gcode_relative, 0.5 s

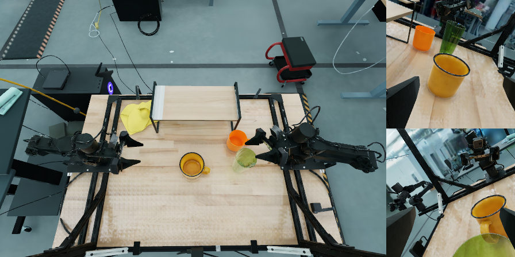R -21 -216 223, -24 97 5, 82 23 -53, 80. L -18 231 188, -4 -98 -17, -94 -2 35, 80. Camera -255 19 914, 43 -1 -90, -1 -100 0

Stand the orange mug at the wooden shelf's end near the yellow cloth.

T1 G91 G1 X61.5 Y2.8 Z-28.0 A-20.7 B-12.9 C-11.4 S79.8
